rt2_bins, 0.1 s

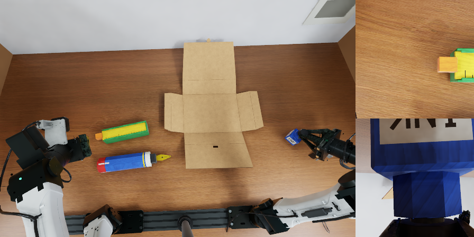R 264 -441 99, 63 54 -56, -63 78 3, 25. L 248 350 170, 56 11 -82, 19 -98 0, 82. Camera 68 20 797, 37 -1 -93, -4 -100 -1

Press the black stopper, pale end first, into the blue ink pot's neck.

0 128 128 128 129 128 128 218 128 128 128 128 128 128 47
